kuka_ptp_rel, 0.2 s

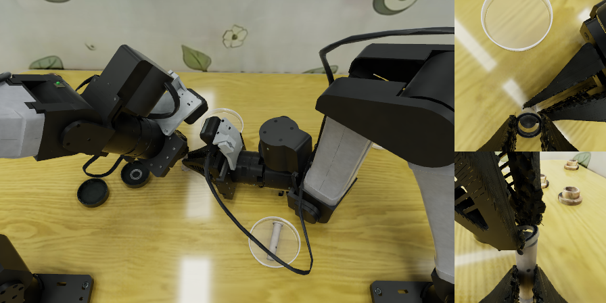R joints 51 126 34 78 -24 -5, 234 77 31, 26 94 -23, 96 -27 -1, 12. L joints -44 75 40 -22 -1 -1, 231 92 74, 39 -36 -85, -68 -73 -1, 20. Camera -86 1 564, 54 2 -84, 2 -100 0

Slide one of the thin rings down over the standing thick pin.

R: GRIP(0.0)
L: PTP_REL {A1 0.20, A2 -0.01, A3 -0.03, A4 0.01, A5 0.03, A6 0.11}
L: GRIP(0.0)
